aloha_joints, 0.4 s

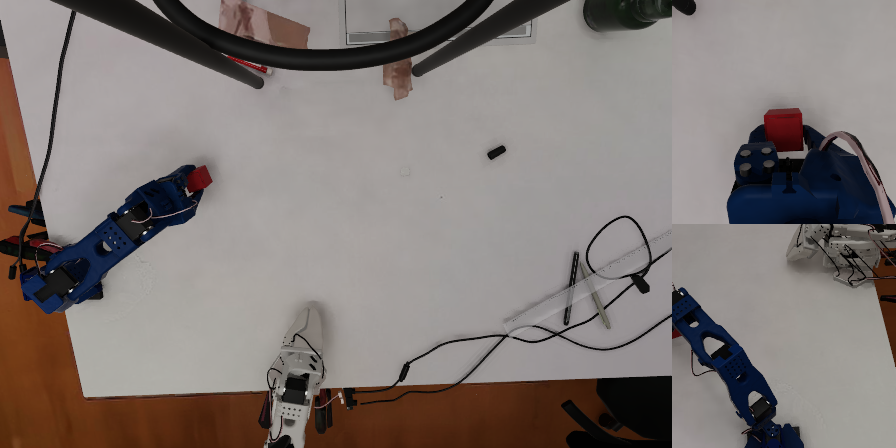R joints -37 31 -29 73 71, 227 181 59, 21 15 -97, 27 -96 -9, 30. Camera 453 293 751, 0 -26 -97, 100 0 0
[-0.647, 0.549, -0.513, 1.276, 1.234, 0.26]

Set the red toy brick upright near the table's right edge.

[-0.475, 0.118, 0.104, 1.094, 1.270, 0.14]
